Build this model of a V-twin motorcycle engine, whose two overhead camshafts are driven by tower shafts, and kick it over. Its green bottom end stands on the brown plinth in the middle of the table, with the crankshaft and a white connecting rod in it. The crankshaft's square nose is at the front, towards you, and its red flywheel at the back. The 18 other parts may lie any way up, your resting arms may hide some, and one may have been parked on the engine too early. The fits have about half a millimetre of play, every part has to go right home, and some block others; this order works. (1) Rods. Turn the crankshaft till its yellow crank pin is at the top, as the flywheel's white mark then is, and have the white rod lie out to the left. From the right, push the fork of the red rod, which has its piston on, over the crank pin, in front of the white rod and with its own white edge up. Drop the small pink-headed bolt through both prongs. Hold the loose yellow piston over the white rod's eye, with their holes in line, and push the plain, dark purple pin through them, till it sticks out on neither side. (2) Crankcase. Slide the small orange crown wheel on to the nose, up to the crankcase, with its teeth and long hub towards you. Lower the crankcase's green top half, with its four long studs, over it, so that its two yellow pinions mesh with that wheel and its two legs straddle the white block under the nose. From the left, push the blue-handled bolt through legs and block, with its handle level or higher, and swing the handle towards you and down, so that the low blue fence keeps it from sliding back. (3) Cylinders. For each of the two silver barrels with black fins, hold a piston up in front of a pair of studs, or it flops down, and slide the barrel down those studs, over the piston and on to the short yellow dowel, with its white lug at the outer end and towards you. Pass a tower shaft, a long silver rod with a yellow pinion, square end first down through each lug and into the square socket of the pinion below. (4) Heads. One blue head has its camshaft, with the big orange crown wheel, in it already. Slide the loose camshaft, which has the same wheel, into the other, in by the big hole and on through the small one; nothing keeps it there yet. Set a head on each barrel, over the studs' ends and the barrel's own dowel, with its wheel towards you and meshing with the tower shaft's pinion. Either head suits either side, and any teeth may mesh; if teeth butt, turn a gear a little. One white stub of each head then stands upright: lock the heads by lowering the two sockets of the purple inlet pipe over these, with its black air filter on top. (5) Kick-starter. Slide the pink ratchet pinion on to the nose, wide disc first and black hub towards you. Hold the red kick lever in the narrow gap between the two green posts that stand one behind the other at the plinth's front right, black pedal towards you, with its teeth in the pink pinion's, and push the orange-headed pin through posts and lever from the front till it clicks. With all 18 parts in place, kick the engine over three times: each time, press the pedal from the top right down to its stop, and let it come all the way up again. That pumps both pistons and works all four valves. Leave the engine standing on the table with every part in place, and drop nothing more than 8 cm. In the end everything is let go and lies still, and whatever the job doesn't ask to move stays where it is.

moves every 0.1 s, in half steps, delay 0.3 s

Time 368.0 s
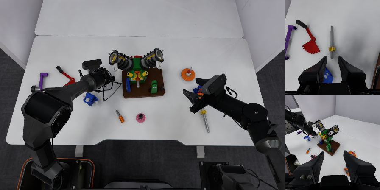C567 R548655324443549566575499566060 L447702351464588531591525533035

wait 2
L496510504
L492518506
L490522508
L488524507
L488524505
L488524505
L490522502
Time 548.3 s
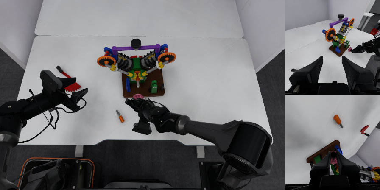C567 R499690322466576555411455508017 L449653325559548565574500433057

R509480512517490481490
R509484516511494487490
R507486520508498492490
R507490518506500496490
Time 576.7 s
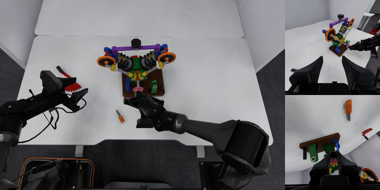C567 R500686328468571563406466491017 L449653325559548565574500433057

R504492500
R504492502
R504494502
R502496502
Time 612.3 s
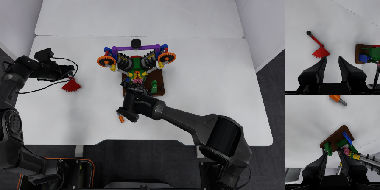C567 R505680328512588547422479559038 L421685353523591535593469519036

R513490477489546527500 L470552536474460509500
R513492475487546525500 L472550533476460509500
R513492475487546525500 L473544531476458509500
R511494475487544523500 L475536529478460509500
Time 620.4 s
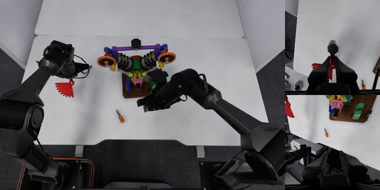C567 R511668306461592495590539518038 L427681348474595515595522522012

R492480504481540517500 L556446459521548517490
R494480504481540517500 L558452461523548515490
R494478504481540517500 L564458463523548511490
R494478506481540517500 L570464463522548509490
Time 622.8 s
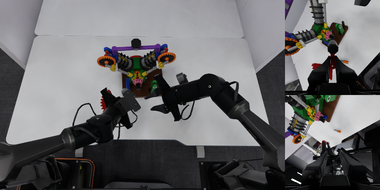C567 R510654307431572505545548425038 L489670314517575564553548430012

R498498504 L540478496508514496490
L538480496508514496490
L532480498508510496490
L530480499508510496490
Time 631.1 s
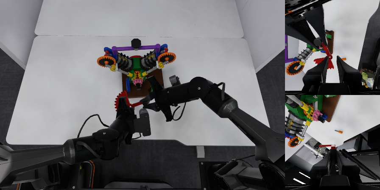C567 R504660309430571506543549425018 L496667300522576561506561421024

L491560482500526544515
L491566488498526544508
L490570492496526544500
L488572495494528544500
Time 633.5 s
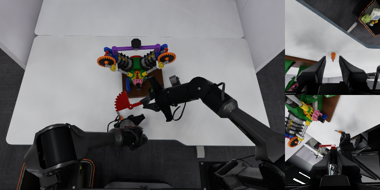C567 R504660309430571506543549424018 L483705303479588544413504451039

L498492504
L498492502
L498492502
L498494502
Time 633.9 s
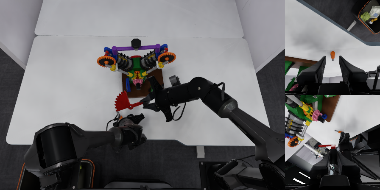C567 R504660309430571506543549424018 L483705303478587544412502452039

L498496502
hold
hold
hold
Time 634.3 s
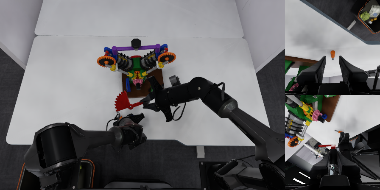C567 R504660309430571506543549424018 L483704303477587543413501452039

hold
L498510504
L494518508
L494524510
L496522506
L494522504500500500500
L492522502
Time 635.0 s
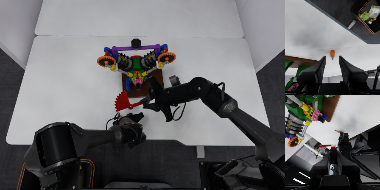C567 R504660309430571506543549424018 L482705305477587543413501451039

L490526504
L492522502
L492522502
L492524502
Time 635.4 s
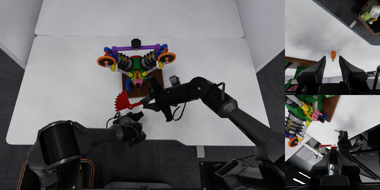C567 R504660309430571506543549424018 L482707306477587543414502450039

L494522500
L494516498
L494512498
L494512498
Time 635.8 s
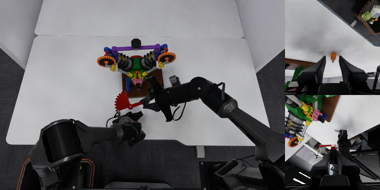C567 R504660309430571506543549424018 L481709307477587543414502450039

L496510496
L496510496
L496510496
L498506498
hold
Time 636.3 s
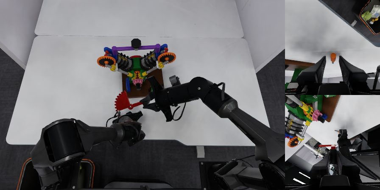C567 R504660309430571506543549424018 L481710307477587543413502450039

hold
hold
L500500500500500500461
L500500500500500500461
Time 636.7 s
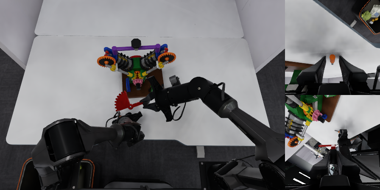C567 R504660309430571506543549424018 L481711306477587543413501450039

L500500500500500500476
L500500500500500500485
L500500500500500500485
L500500500500500500485
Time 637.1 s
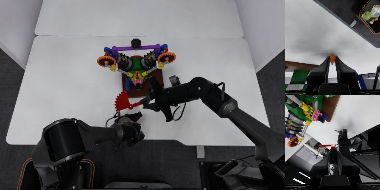C567 R504660309430571506543549424018 L481711306477587543413501450015

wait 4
R525506515510492502490 L500484500
R549514530518486503490 L500468498
R566520541524482503490 L498454498
R545512528518486503490 L498460498
R543514528516484503490 L526462509502506496490
R550518532518482505490 L557464519504516490490
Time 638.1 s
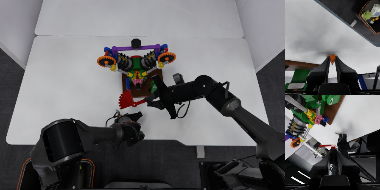C567 R511662313429570508546555431018 L480708306477587543413502451015

R562526539520480505490 L577458528503522486490
R545522530514486505490 L561466521503518488490
R541522528516486505490 L569470523503520486490
R543524530518486507490 L577472524503522484490
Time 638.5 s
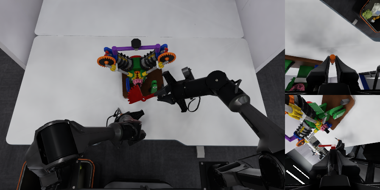C567 R521664319427567511551564443018 L485704308482587545410504456015

R550528538522484507490 L592468530505524482490
R535522526516488505490 L569476521503518486490
R529522527518488505490 L569476521505520488490
R528522531520488507490 L575474524505522486490
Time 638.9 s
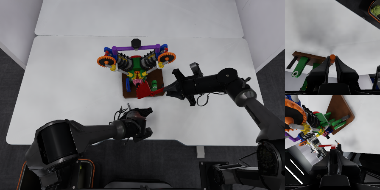C567 R529667326424564514553572454018 L496700312493588548406511467015

R528522533522488507490 L581472526505524484490
R528524541530488507490 L579468528507524484490
R524524545536488506490 L571466527507522486490
R514518535528490507490 L551472522505516488490
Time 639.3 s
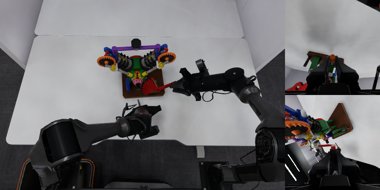C567 R535671331423561518554578467018 L506698315504587550404517478015

R512514531528490505490 L545472518504514490490
R509512528528490503490 L541472518504512490490
R507510522522492503490 L535474514504510490490
R505508516520492503490 L527478513502506492490
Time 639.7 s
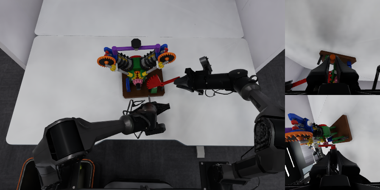C567 R539674337421556524554583485018 L514696318513585551403522488015

R502506510518492501490 L521480515502504494490
R498508504516494501490 L517482519502502494490
R492512500510494502490 L513484521502502494490
R492512500 L511486517
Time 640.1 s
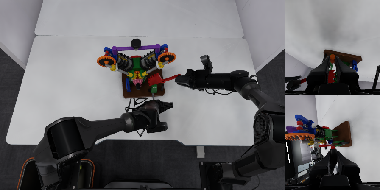C567 R540674340419552528554584499018 L517694320517584551403524492015

R490514500 L511486515
R486516499 L513486513
R486518501 L513486511
R486520501 L512486509
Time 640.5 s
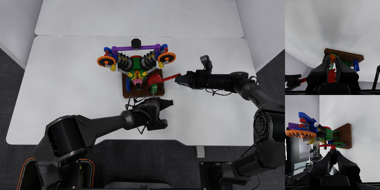C567 R540675340419551528554584506018 L517694322518584551403525493015

R486520501 L512486507
R490516500 L512486505
R494514500 L512486505
R496512500 L512486505
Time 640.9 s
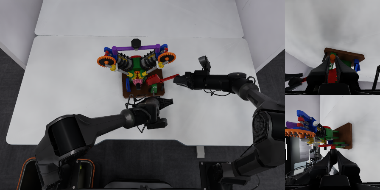C567 R538676340418550528554584506018 L517694323518584551403525493015

R496512500 L510488504
R498512500 L506492502
R498512500 L504496502
R498510500
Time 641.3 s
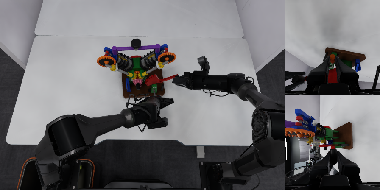C567 R538676340418550528554584506018 L519693324519584551404526493015

R500508500
hold
hold
R498496500
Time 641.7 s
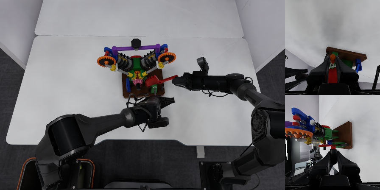C567 R538678340419551528554584504018 L519692324520584551404527493015

R498496500
R498496500
R498496500
R498496500
R498496500
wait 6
R496498500
R494500500500500498490
R492500500502498496490
R492502500502498494490
R496502500502498494490
R498504500500500494490
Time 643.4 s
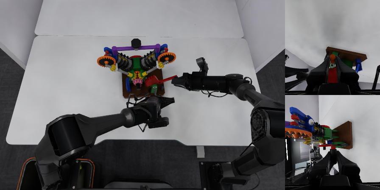C567 R537678340418550528553584504018 L519692324520584551404527493016

hold
R502504500
R504502500
R504502500
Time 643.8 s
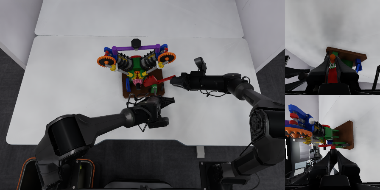C567 R535678340418551527554584504018 L519692324520584551404527493016

R504502500
hold
hold
hold
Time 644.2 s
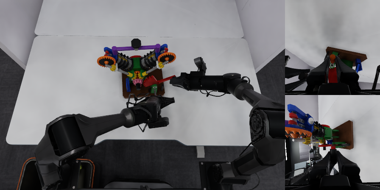C567 R535678340419552527555583504018 L519692324520584551404527493016

hold
hold
R500500500
R502502500
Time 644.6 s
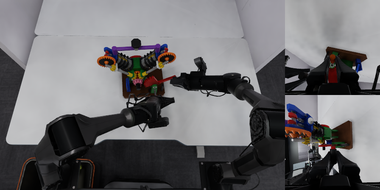C567 R536678340420553527556583504018 L519692324520584551404527493016

R500502500
R498504500
R498504500
R496506500
R496506498
R494508498
R494508498
R494508498
R494508498
R492510498
R492510498
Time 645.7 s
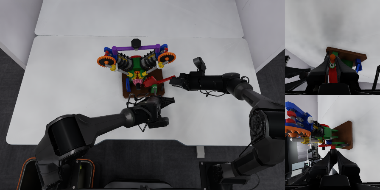C567 R535679340420553527557582506018 L519692324520584551404527493016

R492512498
R500500500500500500490
hold
hold
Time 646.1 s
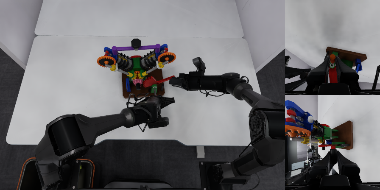C567 R535679340420553527557582506018 L519692324520584551404527493016

hold
R498502500
R496504500
R494506500
R494506500
R492508500
R494508500
R494508500
R494510500
R494510500498502504490
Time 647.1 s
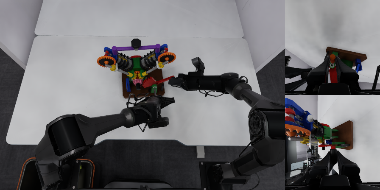C567 R534679340420554527557582507018 L519692324520584551404527493016

R496512500
R494512500
R494514500
R494514500
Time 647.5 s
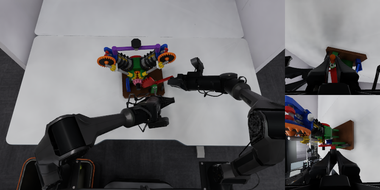C567 R533679339420553527557582507018 L519692324520584551404527493016

R494514500
R496514500
R496514500
R496514500
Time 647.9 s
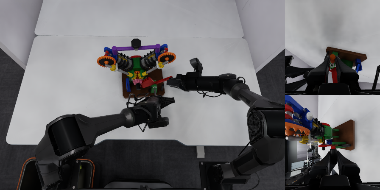C567 R532680339420553527556582507018 L519692324520584551404527493016

R494516500
R494516500
R492514500
R492512500
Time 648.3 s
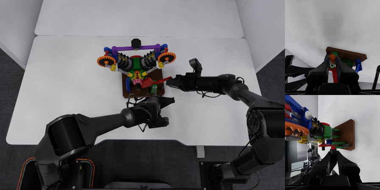C567 R532680339420553527557582507018 L519692324520584551404527493016

R492510500
R492510500
R494508500
R494508500
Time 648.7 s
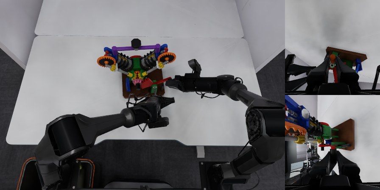C567 R531681339420554527557582507018 L519692324520584551404527493016

R494506500
R494504500
R496502500
hold
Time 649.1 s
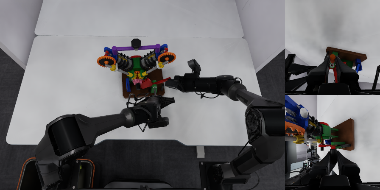C567 R531682339420554527557582507018 L519692324520584551404527493016

hold
hold
hold
hold
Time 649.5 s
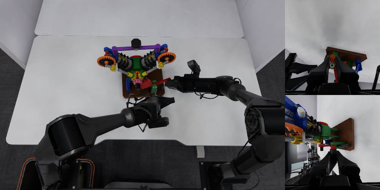C567 R531683339420553527557582506018 L519692324520584551404527493016

hold
hold
R500496498
R502496498
R502496498
R504494498
R504494498
R504494498
R504494498
R504494498
R504494498
R504494498
R502496498
R500498498
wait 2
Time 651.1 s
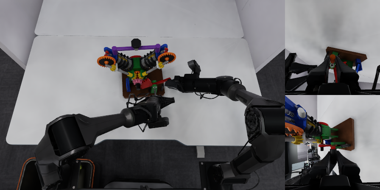C567 R531682339420553527556583505018 L519692324520584551404527493016

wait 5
R502500500
R504500500
hold
hold
hold
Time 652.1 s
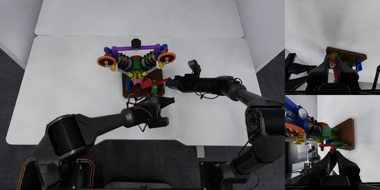C567 R531682339420553528556583505018 L519692324520584551404527493016

R500504500
R500504500
R502504500
R502504500
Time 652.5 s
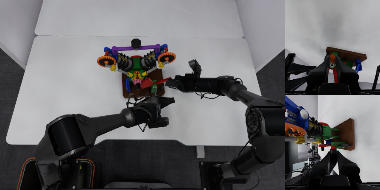C567 R531682339419552528556583506018 L519692324520584551404527493016

hold
hold
hold
R500504500
R502506500
R502506500
R502506500
R500506500
R500506500
R500506500
R500506500
R500506500
R502504500
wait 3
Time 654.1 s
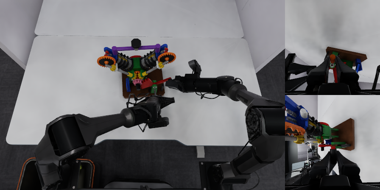C567 R531682339419553527556583506018 L519692324520584551404527493016

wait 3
L500498502498502500490
L500498504496502498490
L498498508496504496490
L500498508496504496490
L500496508498504496490
L500496506498504496490
L502494504
